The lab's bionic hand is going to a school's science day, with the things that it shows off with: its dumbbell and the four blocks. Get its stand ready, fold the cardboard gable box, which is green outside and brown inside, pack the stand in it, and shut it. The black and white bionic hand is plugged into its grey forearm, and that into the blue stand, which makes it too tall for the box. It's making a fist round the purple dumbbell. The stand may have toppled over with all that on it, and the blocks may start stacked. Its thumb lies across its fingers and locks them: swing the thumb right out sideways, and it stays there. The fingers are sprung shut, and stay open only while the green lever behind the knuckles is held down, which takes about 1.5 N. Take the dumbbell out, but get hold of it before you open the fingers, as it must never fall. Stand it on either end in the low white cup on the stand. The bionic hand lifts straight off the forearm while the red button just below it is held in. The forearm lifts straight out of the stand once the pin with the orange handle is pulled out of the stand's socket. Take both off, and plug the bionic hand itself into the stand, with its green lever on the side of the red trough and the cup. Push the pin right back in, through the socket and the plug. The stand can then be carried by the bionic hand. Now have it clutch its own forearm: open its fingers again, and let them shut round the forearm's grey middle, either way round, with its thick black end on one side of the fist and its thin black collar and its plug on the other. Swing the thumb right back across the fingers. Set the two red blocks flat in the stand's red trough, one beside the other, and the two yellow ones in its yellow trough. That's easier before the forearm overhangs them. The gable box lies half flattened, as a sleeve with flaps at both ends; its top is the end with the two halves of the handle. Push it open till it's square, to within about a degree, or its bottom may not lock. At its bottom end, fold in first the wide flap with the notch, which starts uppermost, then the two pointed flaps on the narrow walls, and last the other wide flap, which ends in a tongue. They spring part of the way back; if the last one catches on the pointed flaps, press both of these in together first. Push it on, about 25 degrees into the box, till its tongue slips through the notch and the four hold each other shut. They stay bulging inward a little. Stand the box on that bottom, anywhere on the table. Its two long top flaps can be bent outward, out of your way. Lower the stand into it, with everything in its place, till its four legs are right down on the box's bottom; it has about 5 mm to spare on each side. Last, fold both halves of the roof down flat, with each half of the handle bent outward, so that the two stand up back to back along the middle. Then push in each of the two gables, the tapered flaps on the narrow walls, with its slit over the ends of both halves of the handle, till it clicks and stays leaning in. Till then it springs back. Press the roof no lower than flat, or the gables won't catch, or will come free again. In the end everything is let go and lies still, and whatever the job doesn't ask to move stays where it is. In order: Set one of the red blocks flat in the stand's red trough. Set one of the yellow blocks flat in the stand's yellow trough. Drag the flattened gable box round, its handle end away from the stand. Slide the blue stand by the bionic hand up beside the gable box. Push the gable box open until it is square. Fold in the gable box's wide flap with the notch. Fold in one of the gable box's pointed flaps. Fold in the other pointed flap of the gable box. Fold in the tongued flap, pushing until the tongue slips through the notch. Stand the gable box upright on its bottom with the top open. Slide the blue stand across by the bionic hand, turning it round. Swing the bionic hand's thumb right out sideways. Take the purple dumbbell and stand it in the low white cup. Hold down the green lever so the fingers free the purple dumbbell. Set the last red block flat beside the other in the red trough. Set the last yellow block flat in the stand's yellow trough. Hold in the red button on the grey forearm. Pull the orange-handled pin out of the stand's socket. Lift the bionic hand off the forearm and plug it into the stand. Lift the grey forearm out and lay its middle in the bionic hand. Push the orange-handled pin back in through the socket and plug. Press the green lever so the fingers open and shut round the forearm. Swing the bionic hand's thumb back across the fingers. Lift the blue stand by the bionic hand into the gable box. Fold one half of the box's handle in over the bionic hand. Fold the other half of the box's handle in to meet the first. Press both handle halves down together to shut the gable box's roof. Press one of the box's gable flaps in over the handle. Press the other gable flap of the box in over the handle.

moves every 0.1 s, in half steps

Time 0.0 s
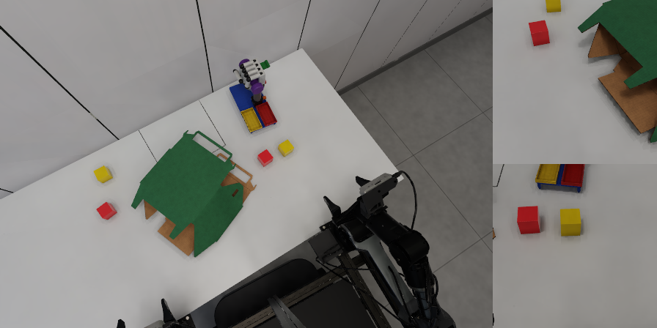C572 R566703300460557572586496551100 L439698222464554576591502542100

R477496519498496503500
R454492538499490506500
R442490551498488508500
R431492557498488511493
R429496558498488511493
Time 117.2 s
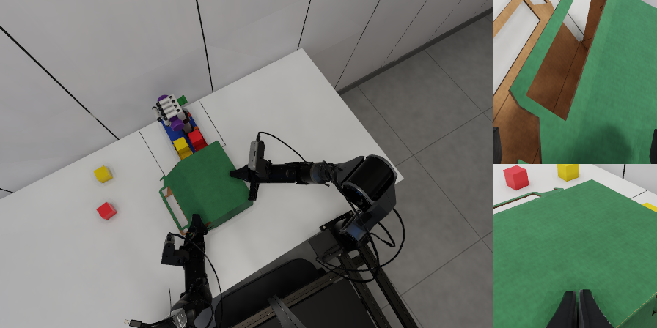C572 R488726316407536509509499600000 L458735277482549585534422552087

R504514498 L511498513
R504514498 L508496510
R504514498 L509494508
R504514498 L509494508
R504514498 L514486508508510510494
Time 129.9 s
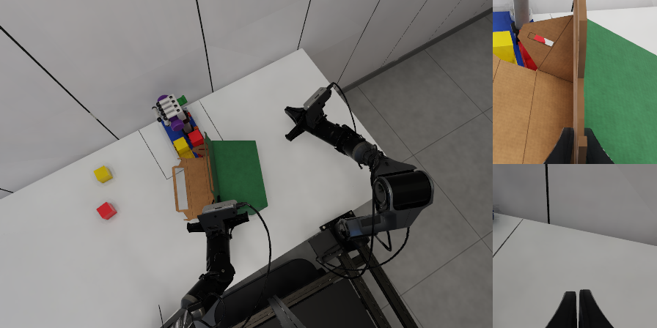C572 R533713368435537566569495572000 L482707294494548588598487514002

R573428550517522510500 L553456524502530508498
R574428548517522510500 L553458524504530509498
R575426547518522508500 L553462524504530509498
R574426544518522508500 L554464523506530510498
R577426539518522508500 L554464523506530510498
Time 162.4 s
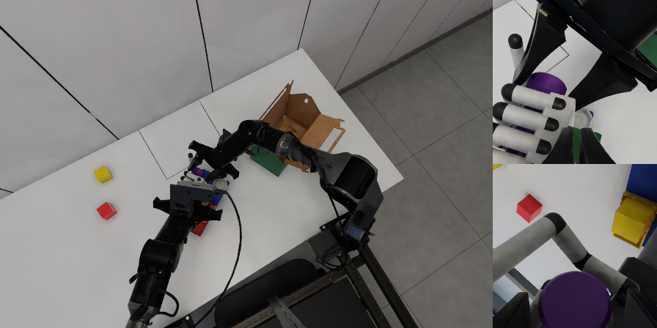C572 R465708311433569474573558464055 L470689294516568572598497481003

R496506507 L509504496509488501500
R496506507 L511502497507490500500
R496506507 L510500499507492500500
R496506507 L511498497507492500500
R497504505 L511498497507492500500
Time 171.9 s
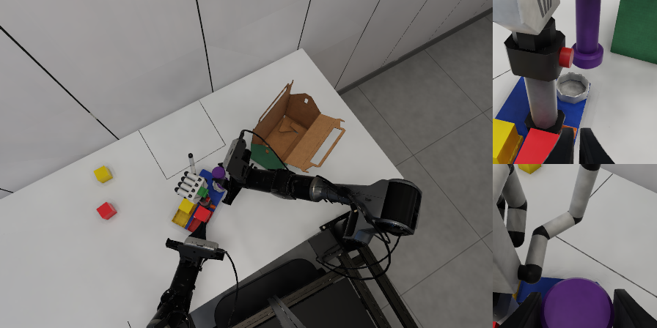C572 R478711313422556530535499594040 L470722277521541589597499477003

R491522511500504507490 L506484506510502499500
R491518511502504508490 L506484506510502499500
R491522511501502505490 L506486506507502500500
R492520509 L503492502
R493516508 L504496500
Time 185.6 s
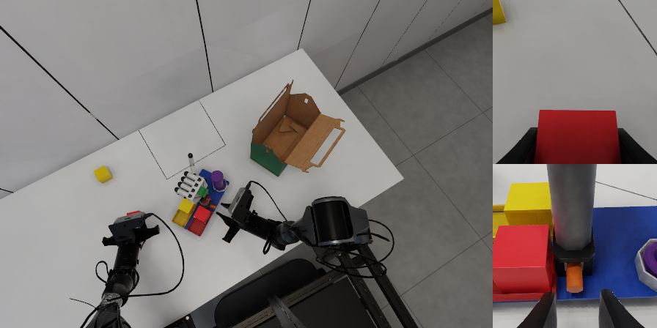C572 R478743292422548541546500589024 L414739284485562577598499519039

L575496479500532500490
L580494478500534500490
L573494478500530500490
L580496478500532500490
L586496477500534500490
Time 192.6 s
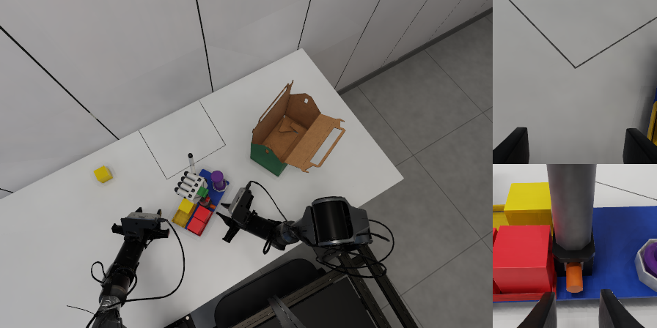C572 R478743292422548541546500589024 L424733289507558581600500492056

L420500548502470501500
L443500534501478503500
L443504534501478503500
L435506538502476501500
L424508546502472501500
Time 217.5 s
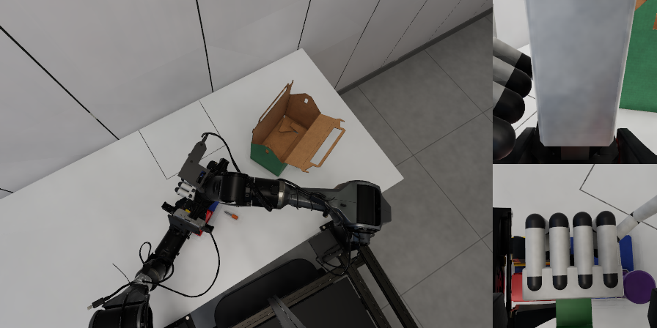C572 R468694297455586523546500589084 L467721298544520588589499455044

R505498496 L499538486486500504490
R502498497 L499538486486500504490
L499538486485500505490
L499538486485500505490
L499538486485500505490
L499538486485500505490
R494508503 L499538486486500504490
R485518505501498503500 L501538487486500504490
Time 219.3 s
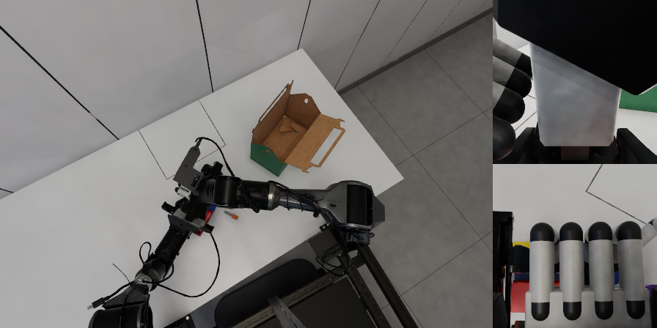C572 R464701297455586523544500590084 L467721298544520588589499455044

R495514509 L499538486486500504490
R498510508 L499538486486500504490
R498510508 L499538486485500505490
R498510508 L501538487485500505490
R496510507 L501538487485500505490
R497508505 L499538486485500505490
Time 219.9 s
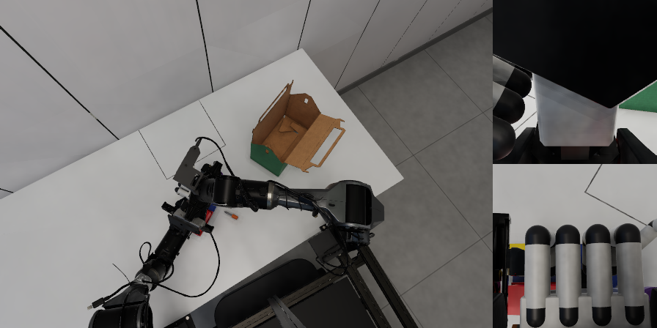C572 R464702298454586523544500590084 L467721298544520588589499455044

R498506503 L501538487485502505490
L501538487485502505490
L499538486486500504490
L498538487485500505490
L499538486485500505490
R500500500501500503460 L499538486486500504490
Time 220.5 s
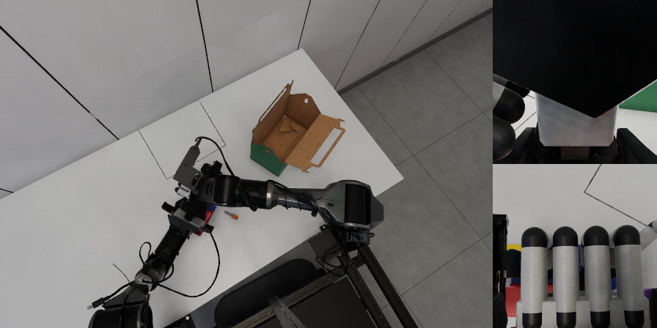C572 R464702298454586523544500590076 L467721298544520588589500455044

R502500501501500503460 L499538486486500504490
R503496499501500503460 L499538486485500505490
R505494496502500504460 L501538487485500505490
R504494498501500503460 L501538487485500505490
R504494498501500503460 L501538487485500505490
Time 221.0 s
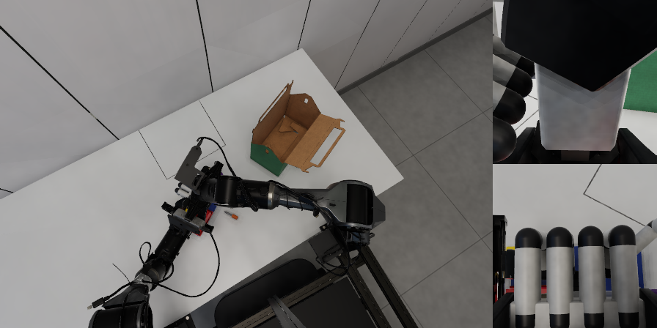C572 R464703298453585523545500589068 L467721298544520588589499455044

R504490498 L501538487485502505490
R504486498 L501538487485502505490
R504484498 L501538487485500505490
R504480498 L499538486485500505490
R504470498 L499538486485500505490
R504458498 L501538487485500505490
R504450498 L501538487485500505490
R504448498 L499538486485500505490
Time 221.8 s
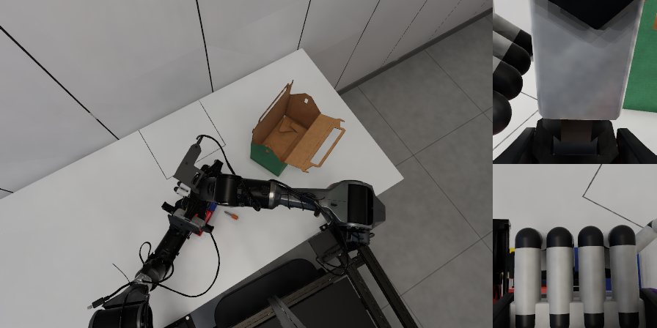C572 R464699298453585524545500589068 L467721298544520588589500455044

R504460498 L501538487485502505490
R504472498 L501538487485500505490
R502480497 L499538486486500504490
R500482496 L499538486485500505490
R500484496 L501538487485500505490
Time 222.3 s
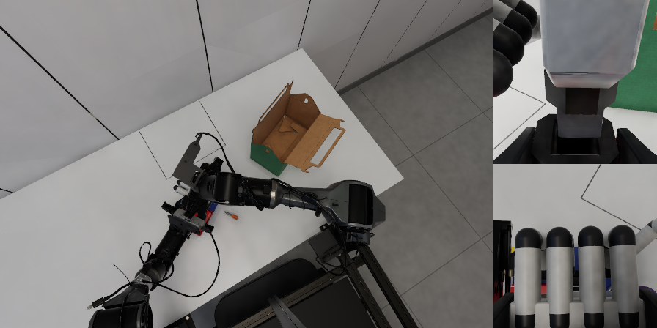C572 R464696299454585524545499589068 L467721298544520588589500455044

R500488496 L499538486485500505490
R500490496 L499538486485500505490
R499492497 L501538487485502505490
R499494497 L499538486485500505490
L499538486486500504490
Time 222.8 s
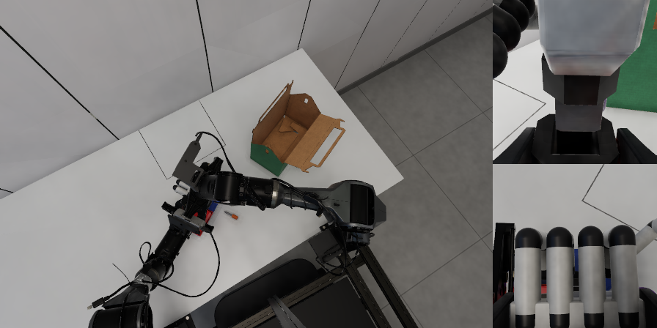C572 R464695298453585524545500589068 L467721298544520588589500455044

L499538486486500504490
L499538486485500505490
L499538486485500505490
R524496495502500504490 L501518494495500501490
R549492492503500506490 L501498503503500499490
R570492488506500510490
R575496487506500513490 L502504501
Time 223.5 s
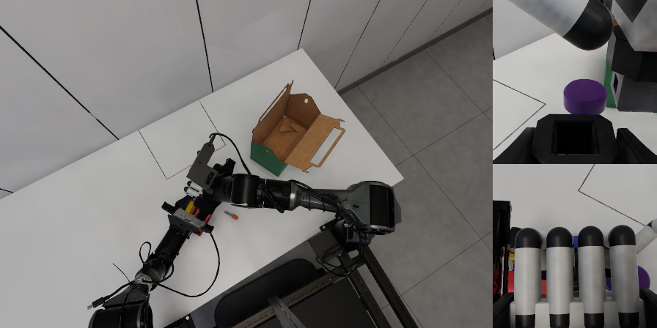C572 R474693297451584524545500590068 L467721298544520588589500455044

R560500489507500511490 L501504498
R559502491507500511490 L501504498
R559502491507500511490 L500504500
R557502490507500511490 L500504500
R534502494507500509490 L501504498
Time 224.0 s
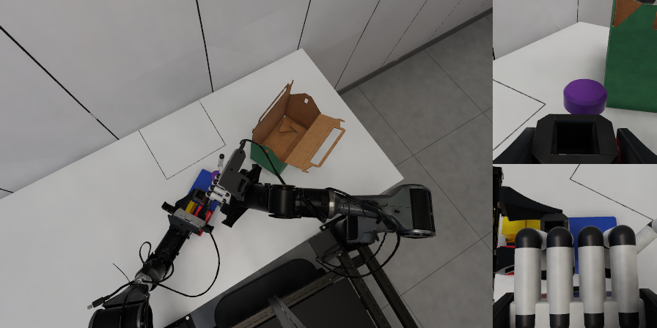C572 R488692294446579527545500589068 L467721298544520588589500455044

R510502499504500505490 L501504498
R496502502 L500504500
R493504500 L501502498
R493502500 L501502498
R495502501 L500500500500500500517
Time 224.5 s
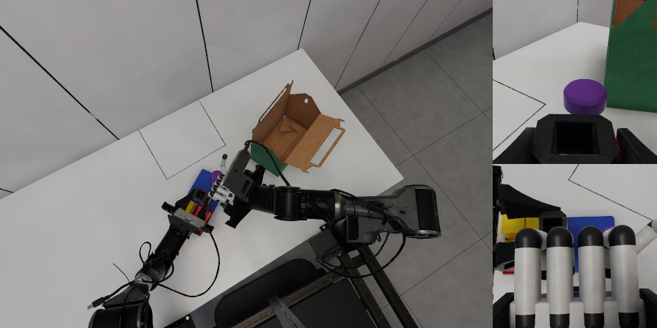C572 R489692294445578528545500589068 L467721298544520588589500455045

R495504501 L500498500500500500517
R497504501 L501500498484500507514
R498504499 L503492499474500512500
R500504500 L502484501466500517500
R500504500 L503478502464500518500
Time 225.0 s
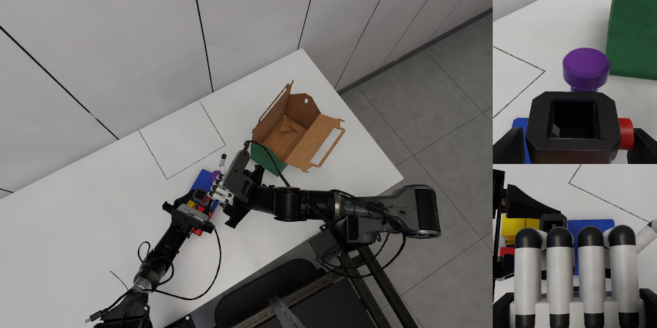C572 R488692294444578528545500589068 L467725298542540582589500455060

R500504500 L502478501477500512500
L501476503491500504500
L502474504
L504468505508500495500
L504466505508500495500
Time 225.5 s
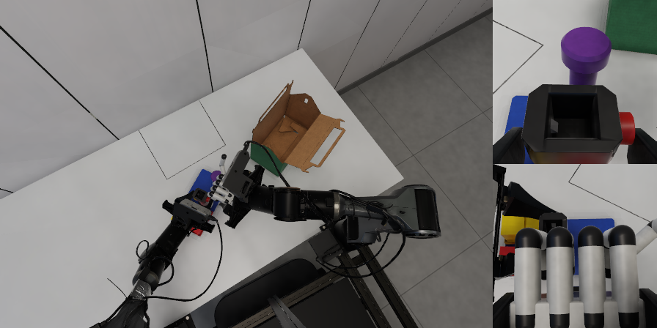C572 R488692294444578528545500589068 L467726297540551577589499455060

L503468506509500496500
L503474506508500495500
L502482504506500497500
L503486502504500498460
L502492501503500499460
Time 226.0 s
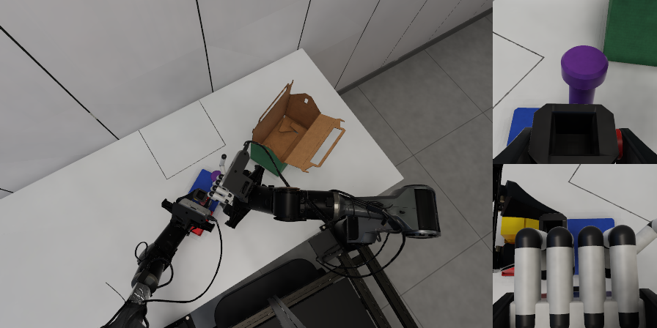C572 R488692294444578528545500589068 L467722298540547578589500454045

L501496503501500498460
L502498501501500498460
L502498501501500498460
L502498501501500498460
L500490500
L500482500
L500474500
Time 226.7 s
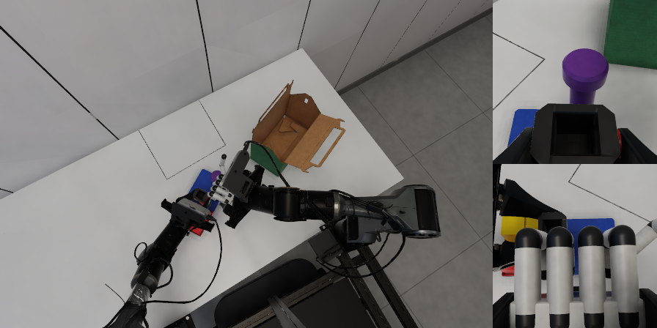C572 R488692294444578528545500589068 L467721298540547579589499455045

L502470501
L502472501
L500476500
L500480500
L499486497
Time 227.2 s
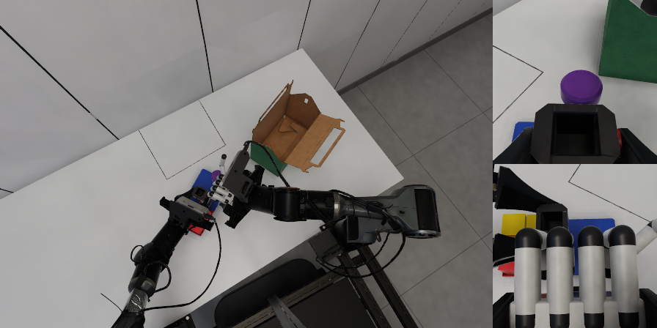C572 R488692294444578528545500589068 L468715298542545579589498454045

L497488498
L497490498497500505490
L496494500497500505490
L496500500497498505490
L494504499
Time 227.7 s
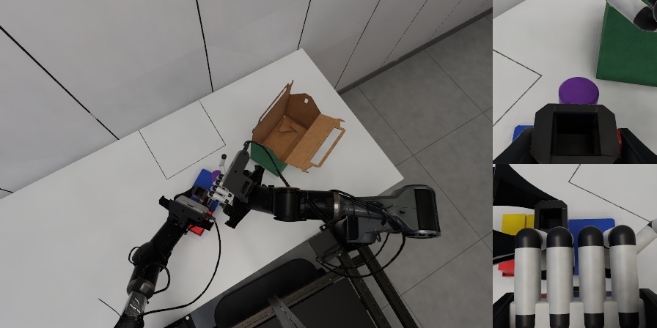C572 R488692294444578528545500589068 L468713298542546579589498454045

L494506499
L494504499
L494504499
L497504498
hold
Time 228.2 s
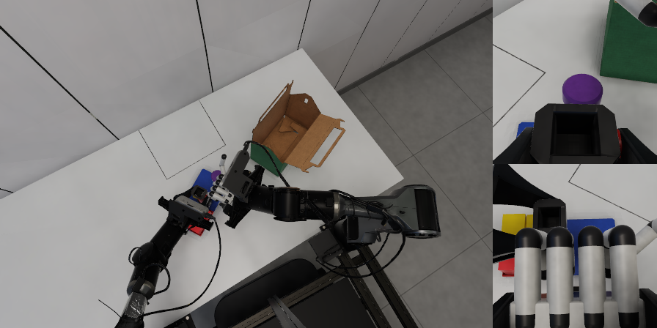C572 R488692294444578528545500589068 L468713298540547579589499455045

hold
hold
hold
L486490476502490501490
L470480452503478499490
L470480449503476499490
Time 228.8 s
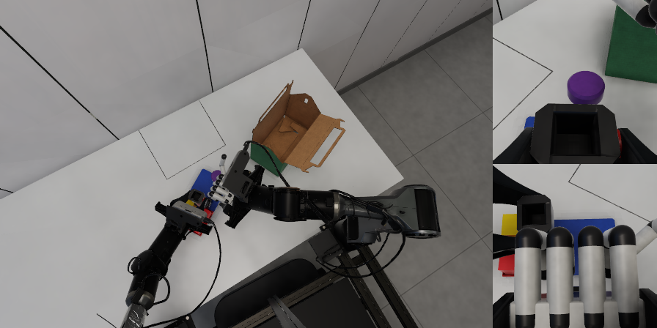C572 R488692294444578528545500589068 L465710293535546582592500461045

L465492442501474498490
L463500434499476497490
L463504434498478499490
L462508431498478499490
L458512426497476498490
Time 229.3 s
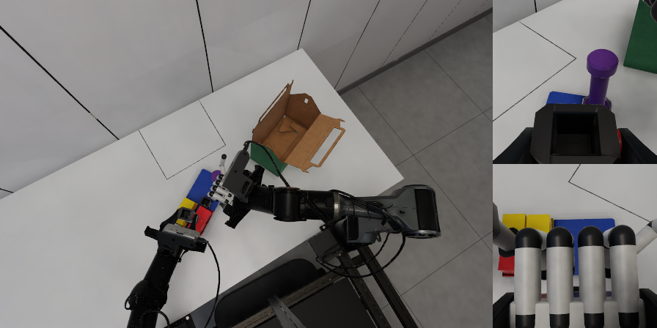C572 R488692294444578528545500589068 L459708280523544587597501474045

L460514430496478495490
R481524500499500497490 L466526443493482496490
R464548502497500494490 L475538452491486499490
R459556503495500492490 L480542463490490501490
R456560504494498490490 L484546472488492500490
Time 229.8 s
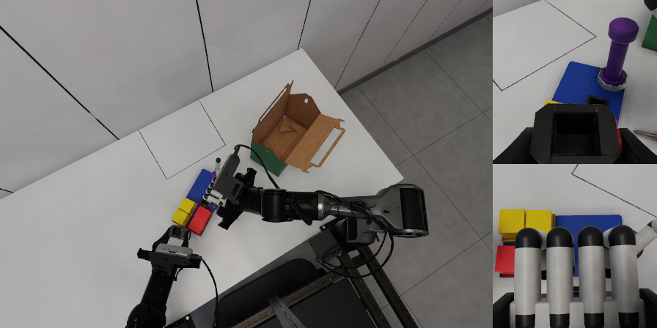C572 R484700294448581527544498590068 L454713270514547587599500484045

R451560504493500491490 L484548479488494500490
R453552505492500493490 L489544484488496500490
R450550505494500494490 L493532491491496499490
R451546508493500496490 L499518495
R458538508495500497490 L499514497
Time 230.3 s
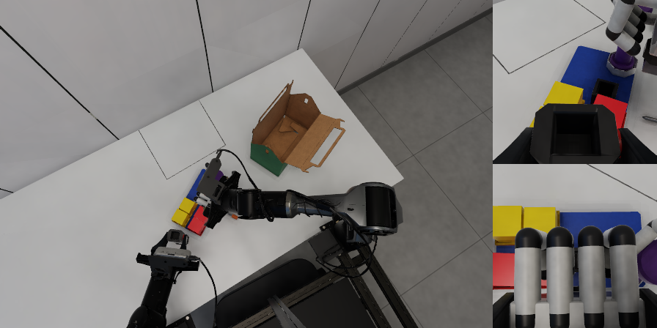C572 R474714295454585524544498590068 L452716268511550586599500487045

R462530510 L499514497
R466520510 L499514497
R468514511 L499514497
R478508510 L499514497
R481504509 L499508497
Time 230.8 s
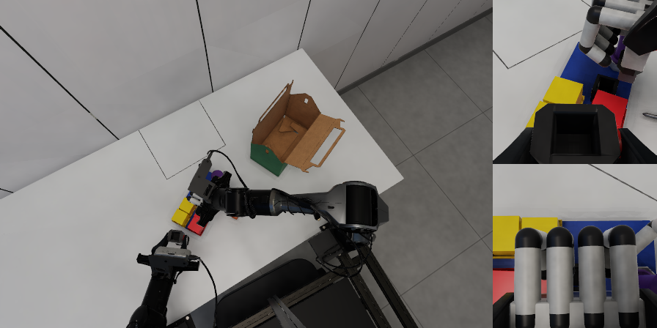C572 R469720297455586524544498590068 L452718267511551585599500487045

R483502509 L499504497
R482502508
R483502509
R483502509
R483500509
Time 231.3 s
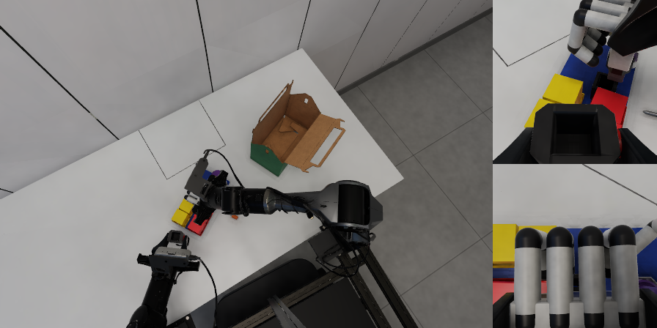C572 R466722298455586524544498590068 L452718267511551585599499487044

R487498506
R491494504
R494492503
R496490502
R496490502
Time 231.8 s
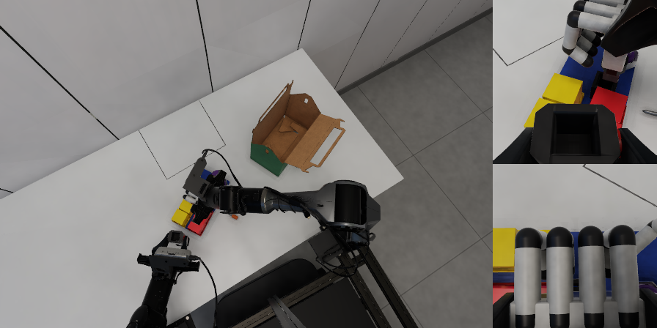C572 R465723299454586524544498590068 L452718267511551585599499487044

R496490502
R497492501
R499494502
R500496500
hold
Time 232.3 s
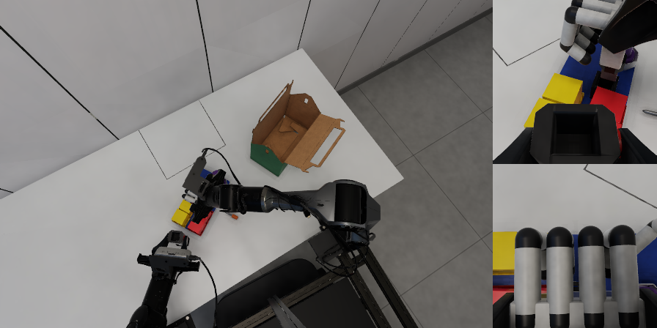C572 R465722299454586523544499590068 L452718267511551585599499487044

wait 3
R497504501496500500490
R495508504493502500490
R495508504494502499490
R497510501
R500518500
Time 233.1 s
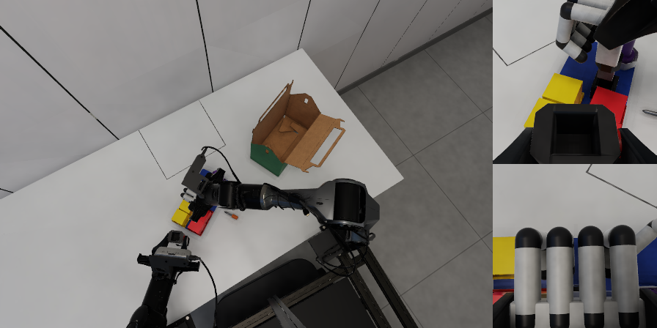C572 R464722299453586521545503589068 L452718267511551585599499487044

R502524501
R502528501
R503532499
R503534499
R503534499
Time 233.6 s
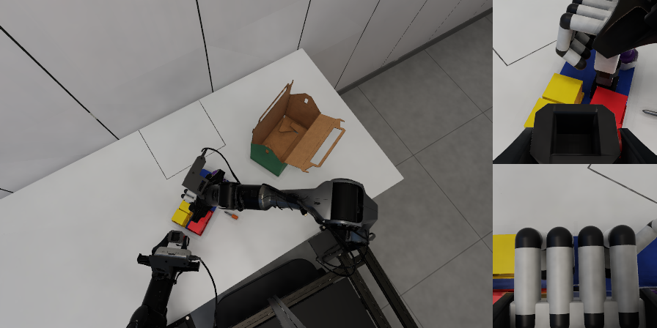C572 R464725299453586520544503590068 L452718267511551585599499487044

R504532500
R503530502
R504532500
R503534499
R503532499
